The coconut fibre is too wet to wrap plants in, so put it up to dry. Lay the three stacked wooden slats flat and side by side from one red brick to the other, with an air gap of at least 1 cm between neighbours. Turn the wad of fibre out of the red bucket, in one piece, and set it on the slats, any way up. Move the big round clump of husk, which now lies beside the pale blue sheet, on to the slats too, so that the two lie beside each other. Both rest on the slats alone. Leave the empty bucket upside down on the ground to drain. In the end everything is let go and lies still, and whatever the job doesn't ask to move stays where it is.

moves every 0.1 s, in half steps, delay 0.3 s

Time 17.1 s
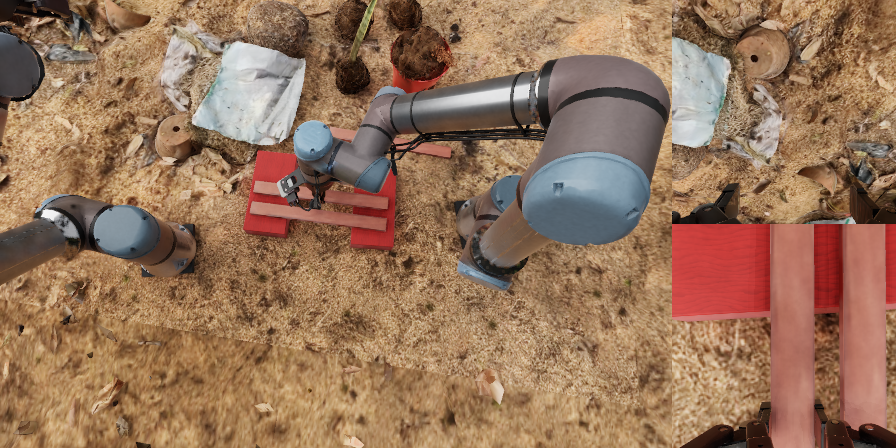C574 R487739338500600500486500401035 L360645394498587549400500495087

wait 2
R500500500500498500514
R500502500500498500508
R500500500500498500508
R500498500500500500508
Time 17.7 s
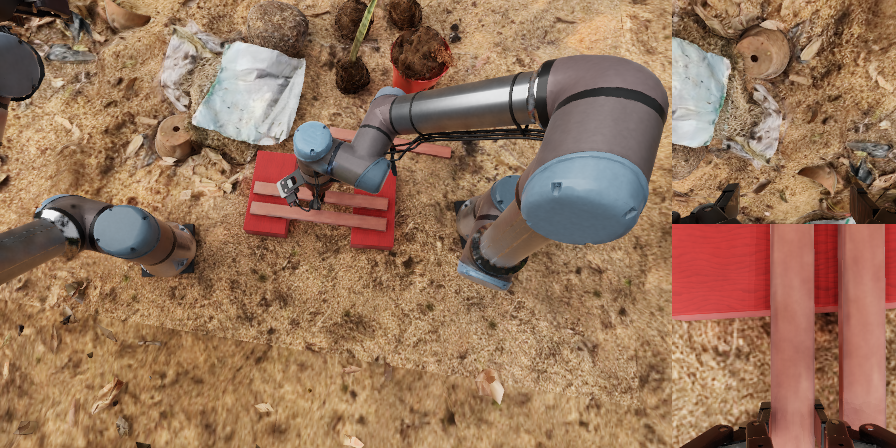C574 R487739338500600500486500401035 L360645394498587549400500495087

R500484500500500500522
R502470500500500500512
R506432505500500500514
R509400511500500500514
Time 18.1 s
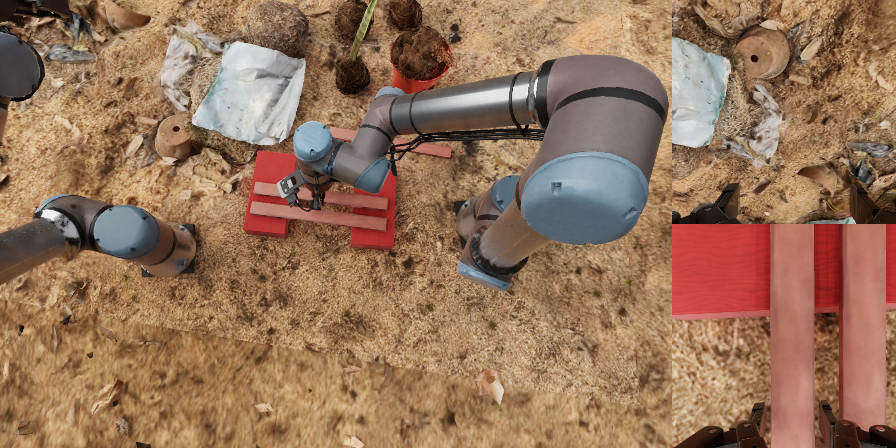C574 R487739338500600500486500401043 L360645394498587549400500495087

R542396541500502500509
R574402571
R613432606502504500500
R644462633502506500500
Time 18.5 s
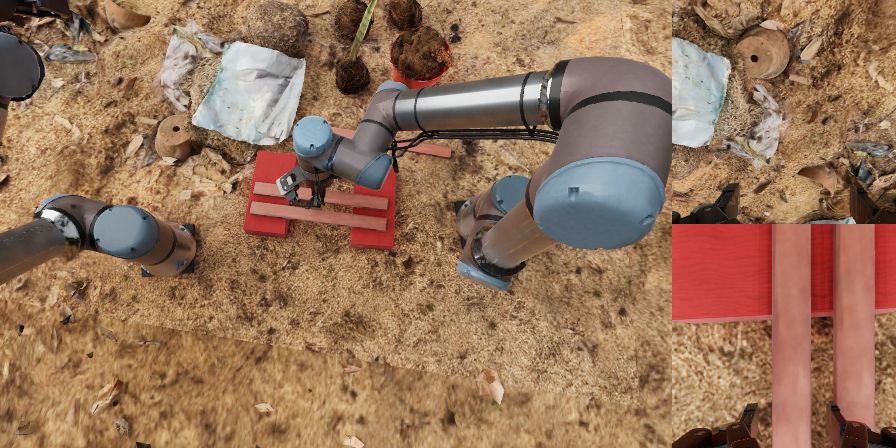C574 R488731338500600500486500401058 L360645394498587549400500495087

R666488650500508500500
R677504659500508500500
R681516662500508500500
R683524662500508500500
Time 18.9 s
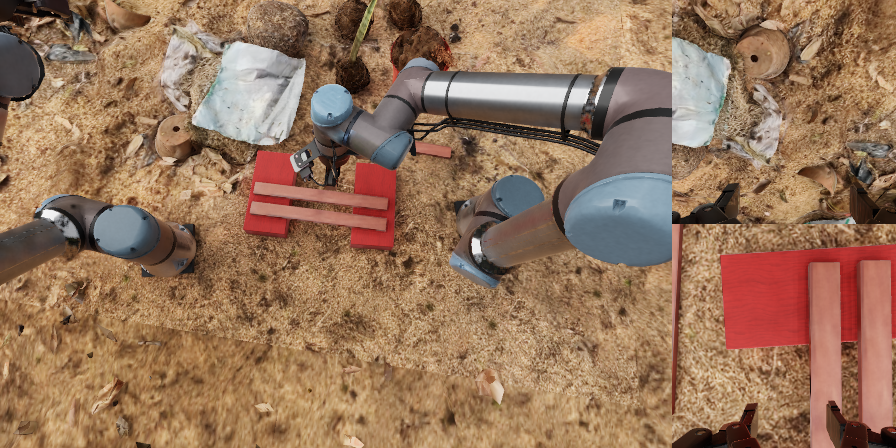C574 R501723352500600500485500401058 L360645394498587549400500495087

R665540644
R646552630
R614552598
R584550572
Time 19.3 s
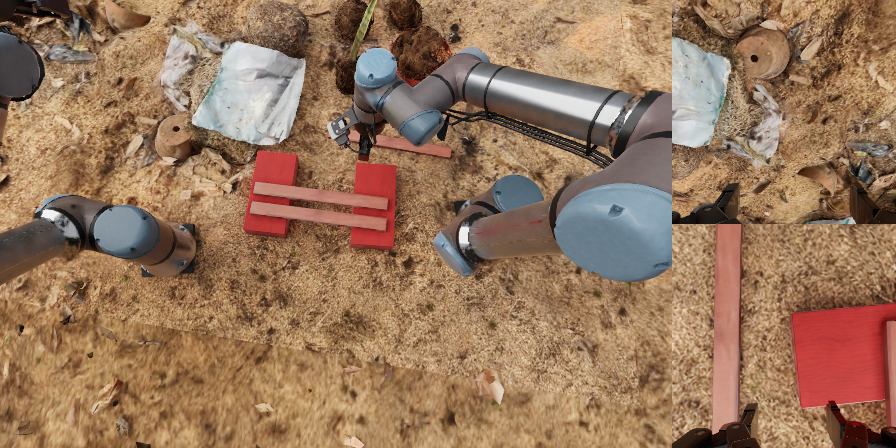C574 R522725371500600500481500402058 L360645394498587549400500495087

R555536545
R533524526
R518514514
R509508507
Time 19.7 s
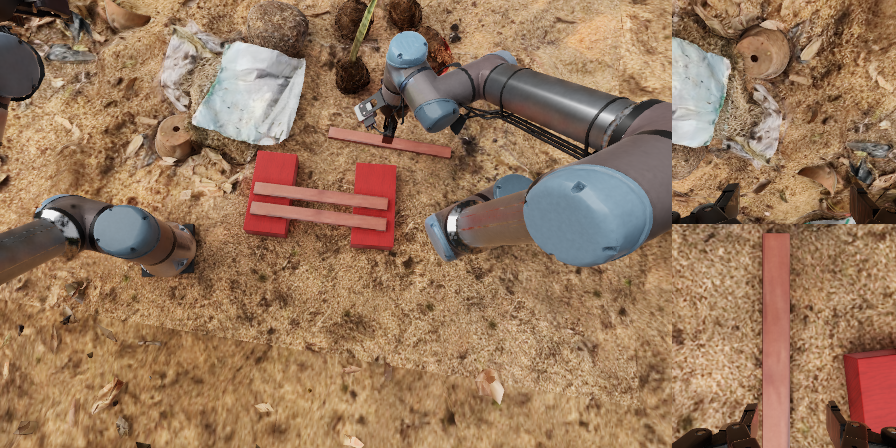C574 R535731383500600500480500402058 L360645394498587549400500495087

R506504503
hold
hold
hold
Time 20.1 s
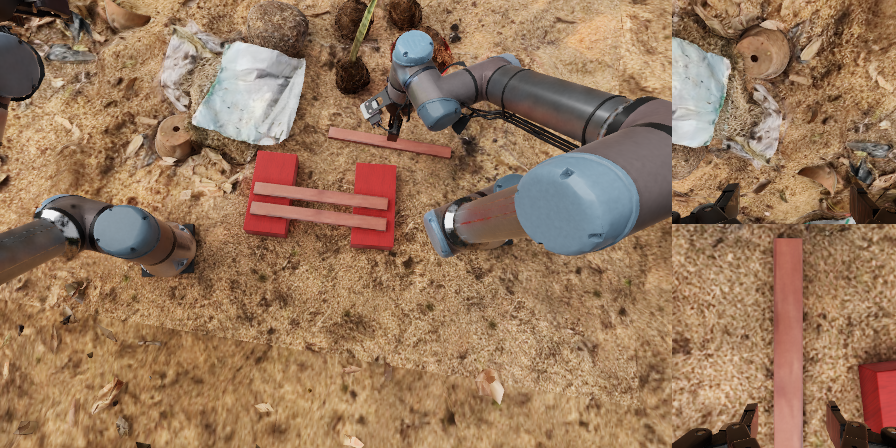C574 R537733384500600500480500402058 L360645394498587549400500495087

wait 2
R498514500
R498528500
R498558500
R498584500
R498596500500500500490
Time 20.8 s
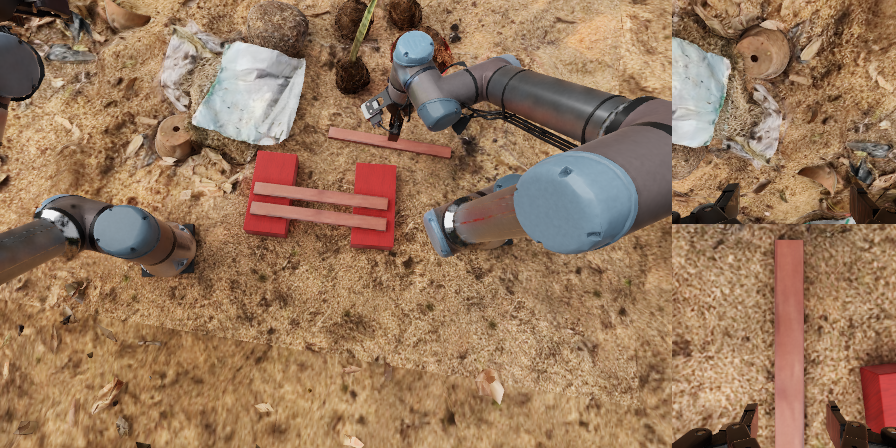C574 R537734384500600500480500402058 L360645394498587549400500495087

R498600500500500500490
R500586500500500500483
R500572498500500500483
R500548498500500500482
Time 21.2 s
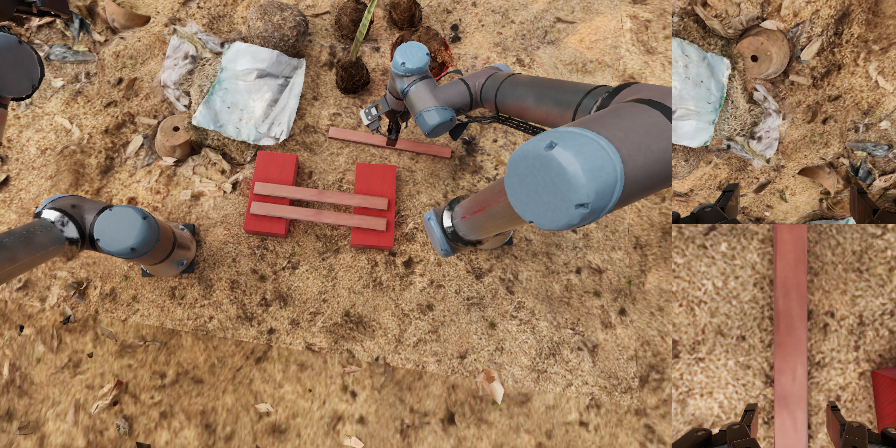C574 R537743385500600500480500402058 L360645394498587549400500495087

R500528498500500500488
R500512500500500500486
R500504500500500500490
R500500500500500500481
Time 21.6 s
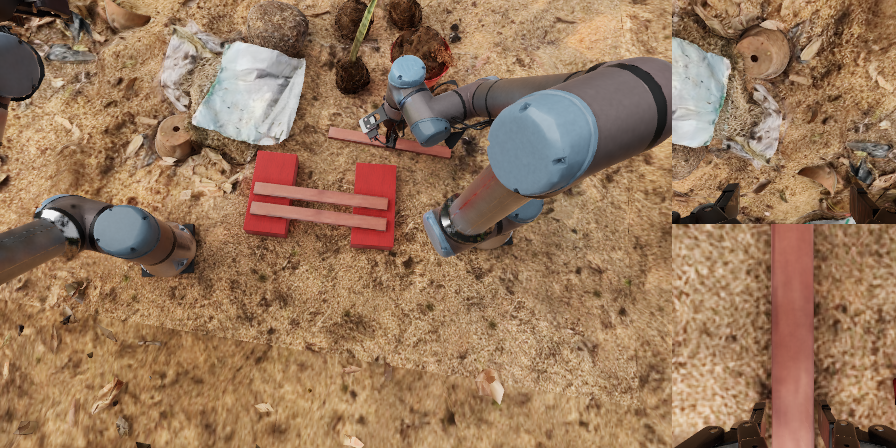C574 R537751384500600500480500402041 L360645394498587549400500495087

R500498500500500500484
R500496500500500500464
R500492500500500500464
R500480500500500500464
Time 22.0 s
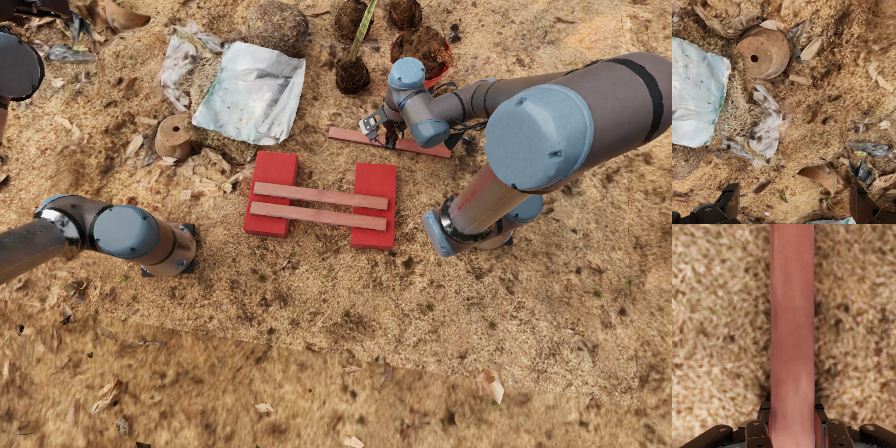C574 R537752384500600500480500402036 L360645394498587549400500495087

R498470502
R496440502
R494412501
R487372494
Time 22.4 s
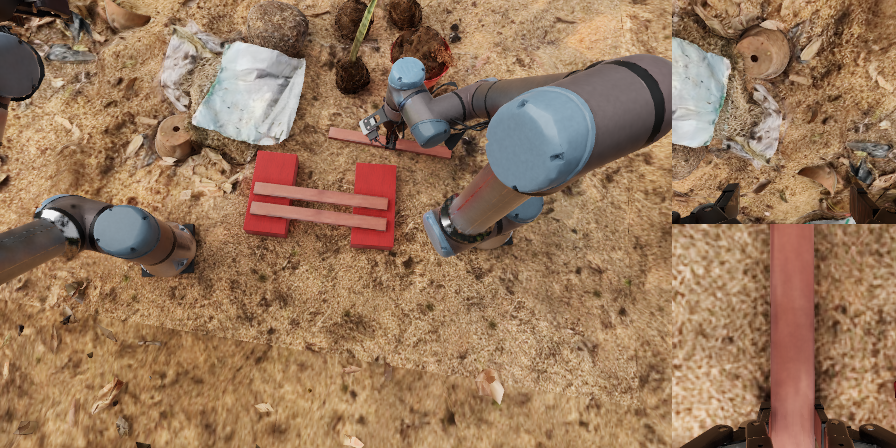C574 R537751384500600500480500402036 L360645394498587549400500495087

R479340490
R442346463
R406360439502496500490
R367400410
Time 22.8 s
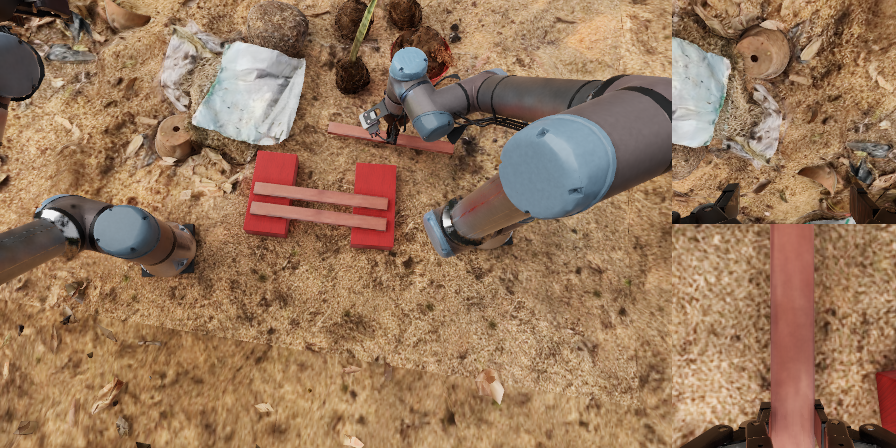C574 R536740384500600500480500402036 L360645394498587549400500495087

R339436391500492500490
R321464379500492500490
R310482371500492500490
R315506376500492502490
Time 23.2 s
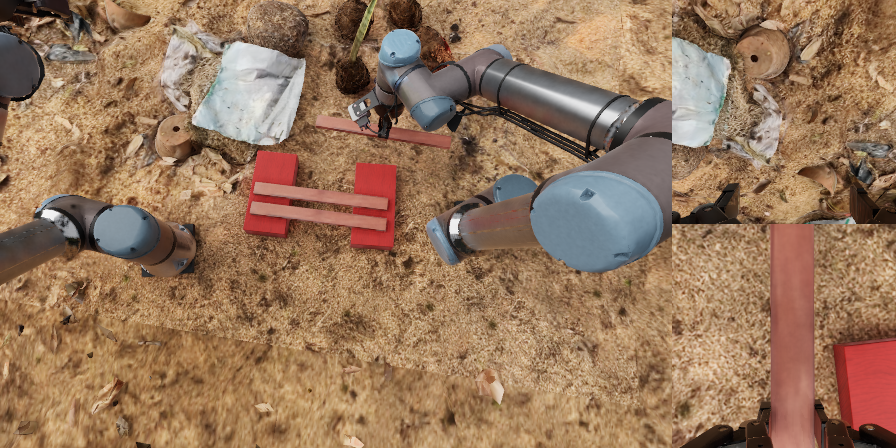C574 R525724376500600500481500402036 L360645394498587549400500495087

R323526381500492502490
R358556403
R390580425
R427584449
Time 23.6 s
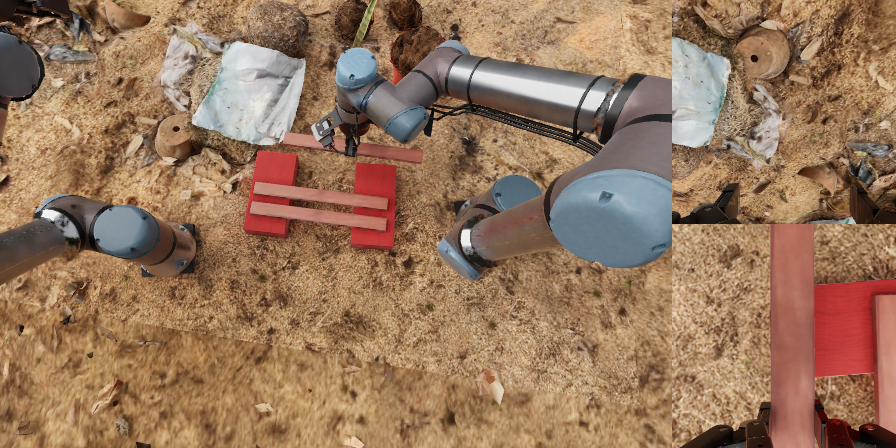C574 R506723364500600500484500401036 L360645394498587549400500495087

R453580468
R472566483
R487558488
R493540493
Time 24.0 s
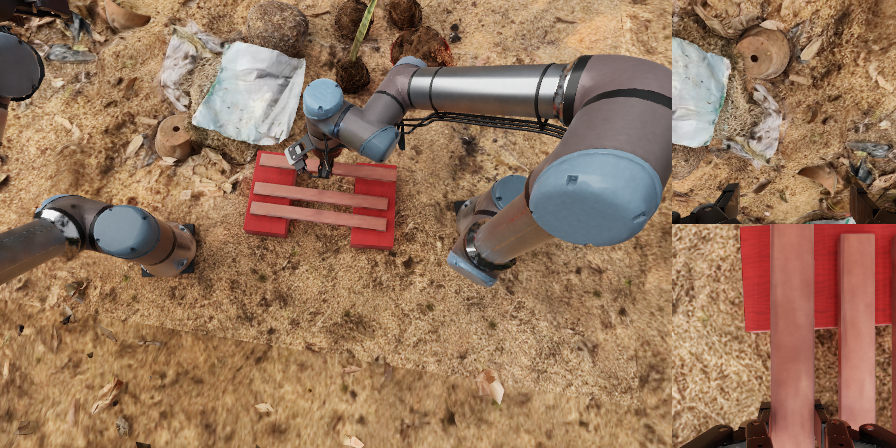C574 R490732353500600500486500401036 L360645394498587549400500495087

R496526496
R498514498
R498508498
R498504500
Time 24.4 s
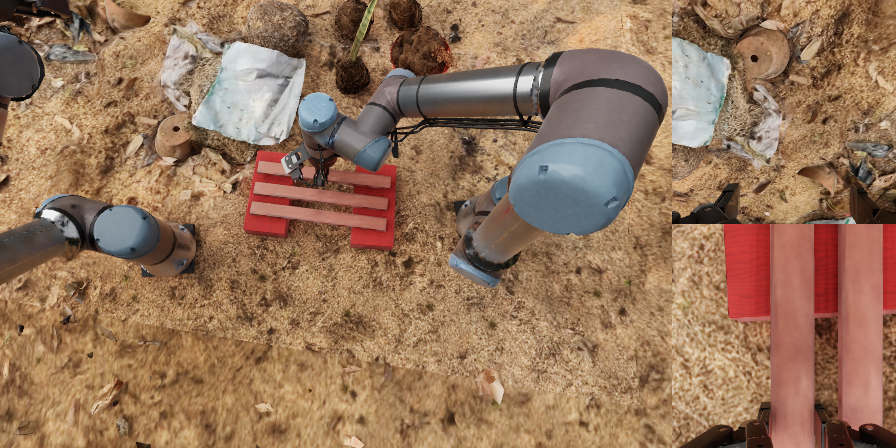C574 R489738352500600500487500401036 L360645394498587549400500495087

hold
hold
hold
hold
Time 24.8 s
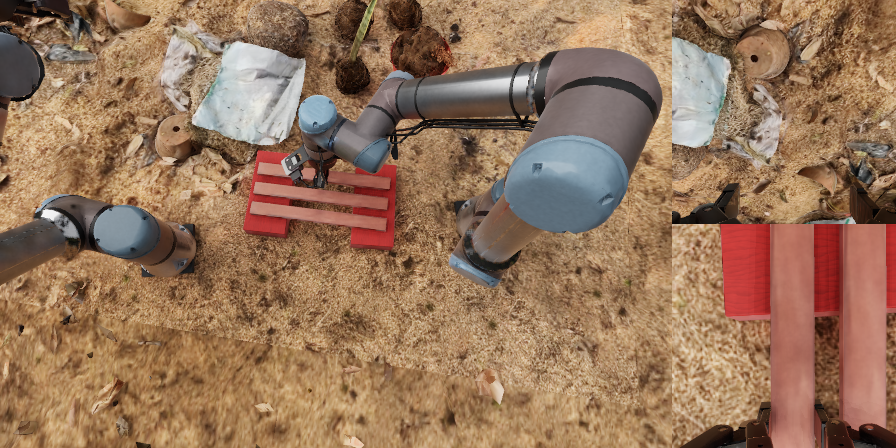C574 R489739352500600500487500401036 L360645394498587549400500495087

hold
R500500500500500500514
R500500500500500500508
R500500500500500500508 L512504501500496498460
R500498500500500500508 L524506501501492494460
R500486500500500500506 L560518501499482488460
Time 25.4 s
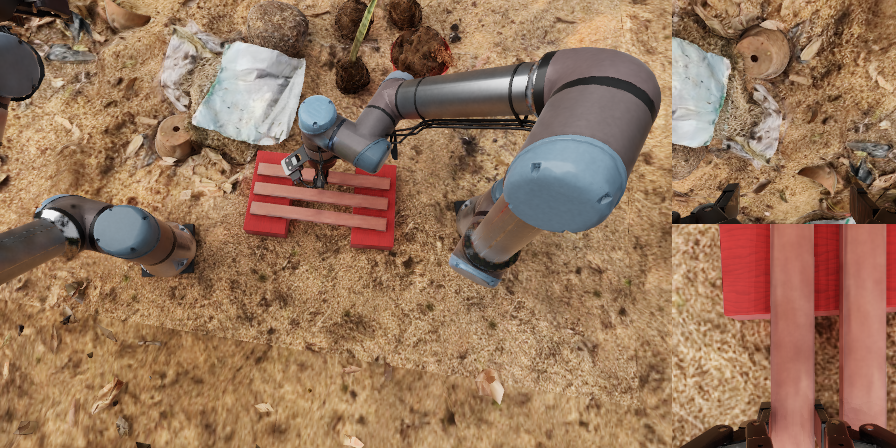C574 R489739352500600500487500401036 L360645394498587549400500495087

R500474500 L590528502500474480490
R502438504 L636540504501460470467
R505408507 L670550506500450462483
R527380529496516502500 L697558505501442456495
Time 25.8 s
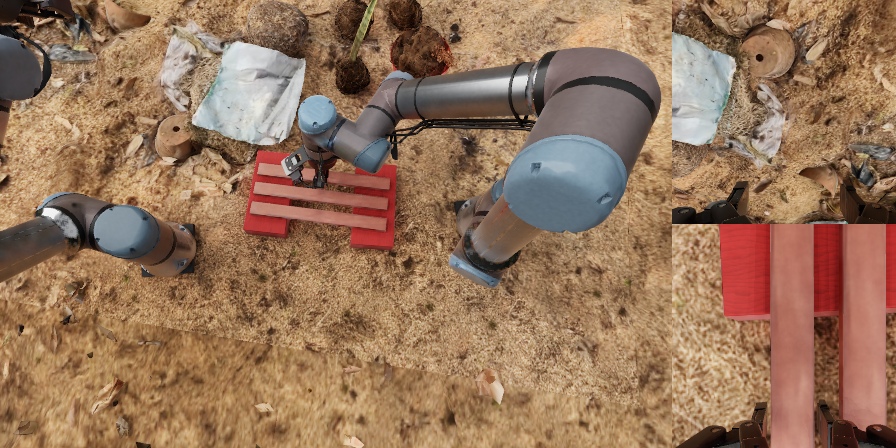C574 R489739352500600500487500401043 L363645395498587549400503491067

R546362552489530505500 L715562505501436454494
R578370588479558510500 L723564504502434452500
R603382619470580515500 L729566504502432450500
R623398639464598518500 L731566505502432450500
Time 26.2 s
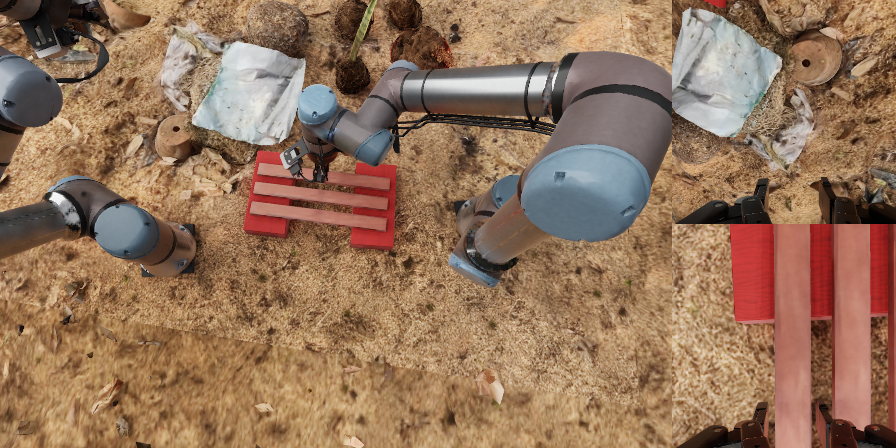C574 R490729353500600499485499401041 L382651396501587549405517473043

R633408652459608519500 L733566505502432450500
R639414659457614521500 L733568503502432450500
R642416663457616521500 L733568503502432448500
R648422664457616521500 L733568503502430448500
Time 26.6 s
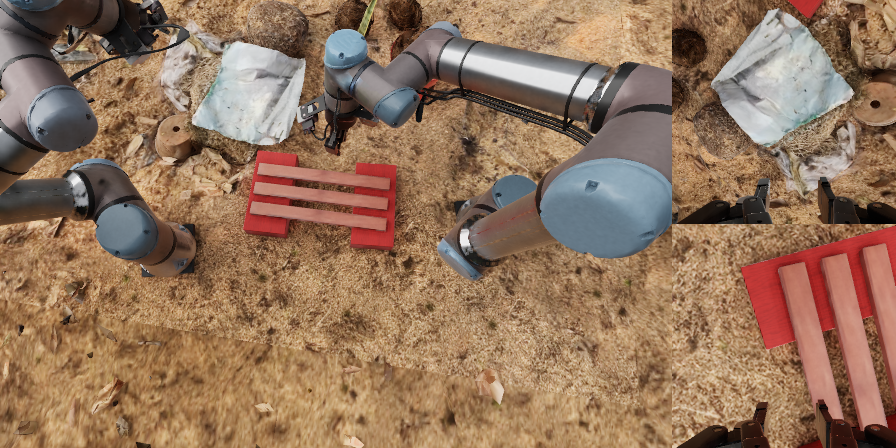C574 R503714368492599487453485413041 L412659397506586551425537446042

R652428665457616521500 L733568505502430448500
R661436661459612519500 L733568505502430448500
R665444660459610519500 L731568505502432448500
R671454657461606520500 L733566505502432448500
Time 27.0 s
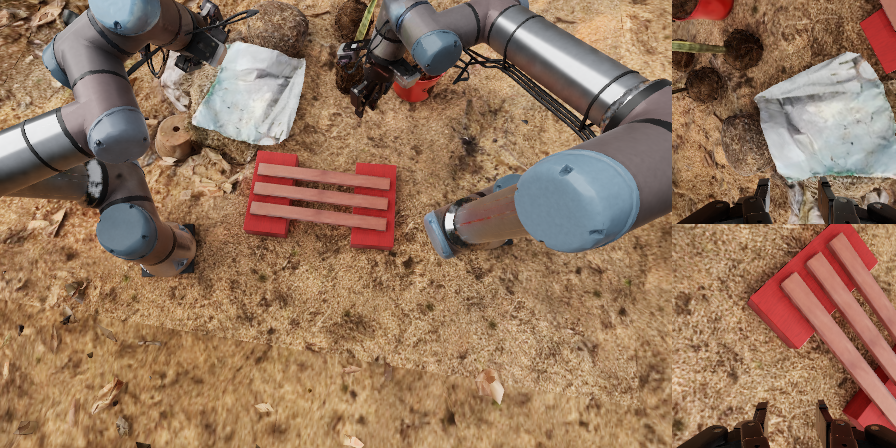C574 R517705385477595478424469443041 L436666398509584553449549430042

R678464653462604518500 L733566505502432448500
R684474648464598518500 L731572505500432450500
R689482645464594516500 L731576505500432450500
R691490641466592516500 L727584504502434450500
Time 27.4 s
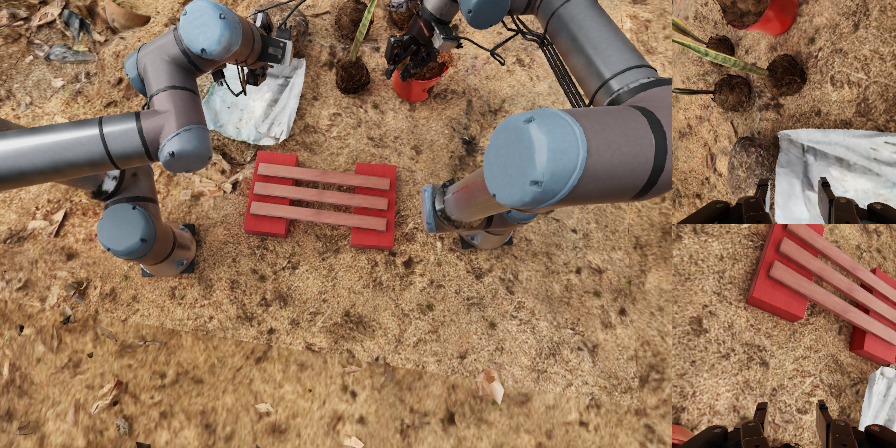C574 R539698407457588478411455495041 L467675398511581557486558420042

R693496639466588516500 L725590504502434450500
R690514637470582515500 L721600503502436452500
R684530636472578515500 L717606503502438452500
R661558625477564511500 L703618503501442456500
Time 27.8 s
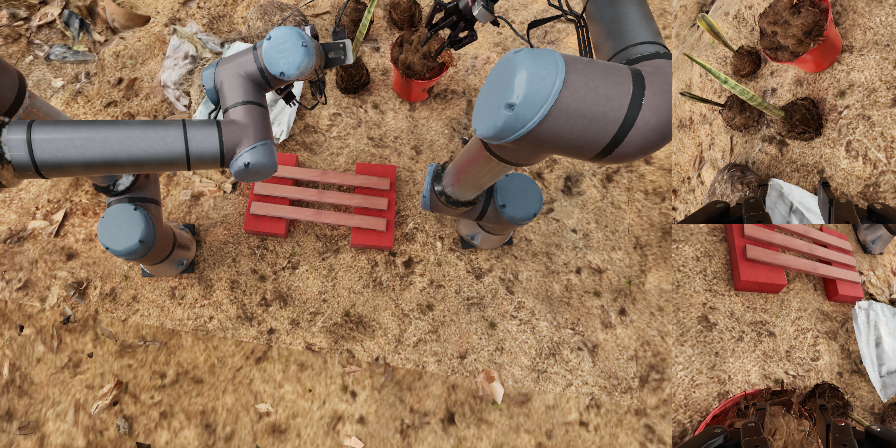C574 R561696424444582485420452536041 L495684399511579560521557421042

R640580617481552510500 L691626506501446460500
R609598601487536507500 L656630510501458470500
R584610588491524505500 L623632514501470478500
R559598567494514503500 L585614514502480486500
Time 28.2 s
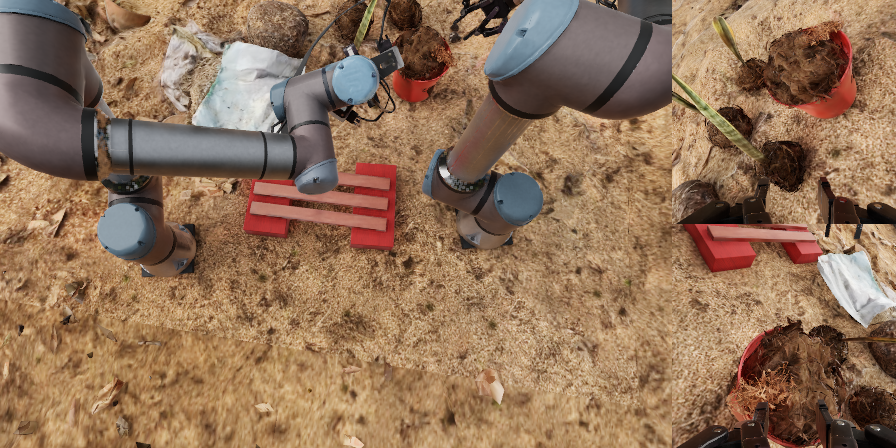C574 R582700440436577494438453563041 L520697400510577563551551430042

R541582549496508502500 L555594514501490492500
R525556531 L533562510500494496500
R514536518 L517538506
R507520509 L509520505
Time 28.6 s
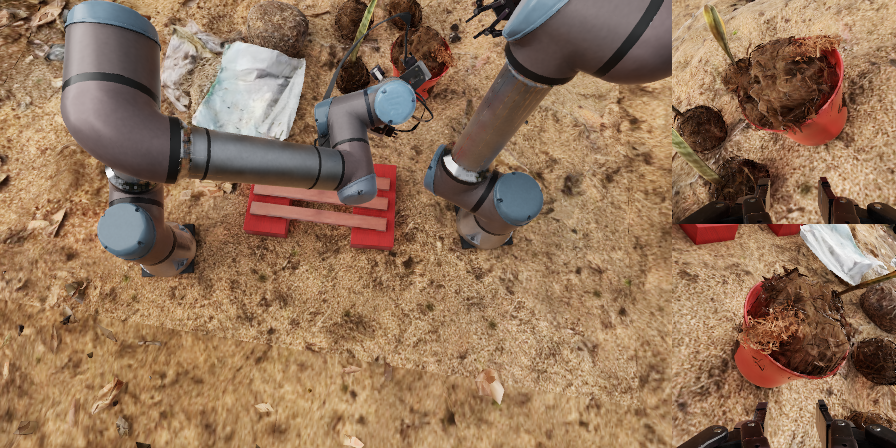C574 R591712450435576498445455570041 L534712401509576565563546438042

R504510504 L504510502
R502504502 L502504502
hold
hold
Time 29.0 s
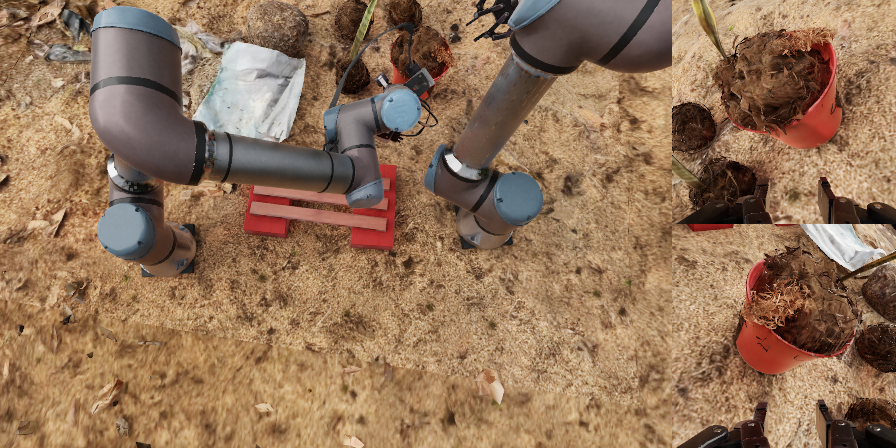C574 R593716452434575498446455571041 L536716402508576565564546438042

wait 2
R492510499 L503510508
R482520498 L504520519
R458546495 L509546541
R434570492 L513568562
R417590490 L517590578
R405604489 L520602591
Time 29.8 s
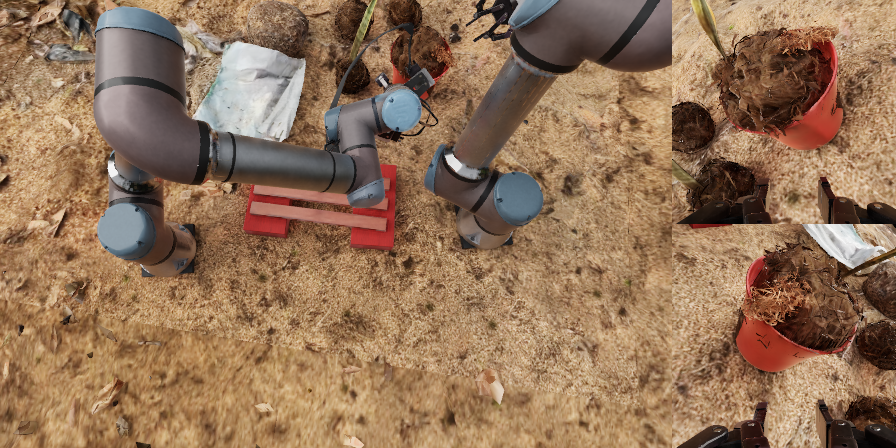C574 R592718452435576498446455571041 L537718404508575565565546439042

R407598487 L520598587
R415588486 L519590581
R431566486 L517568562
R445548486 L515548548
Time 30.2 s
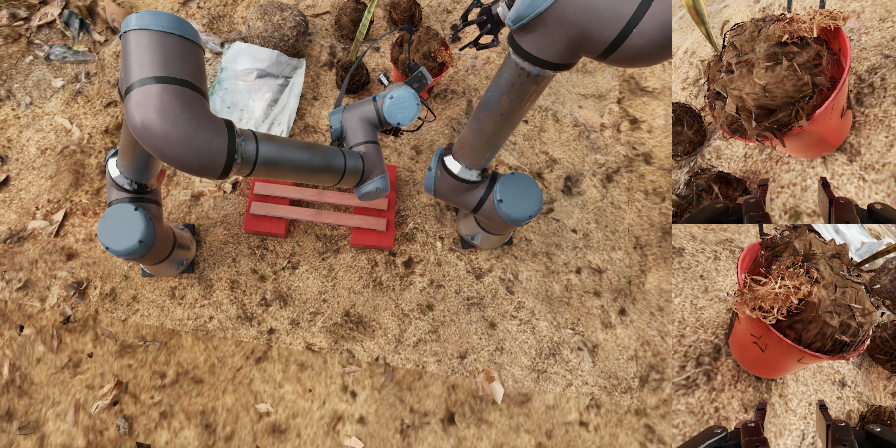C574 R583729452435576498446455571041 L539729413508575565565546439042

R461530485 L514530534
R471516487 L513518524
R479508488 L510510515
R485504488 L509504509
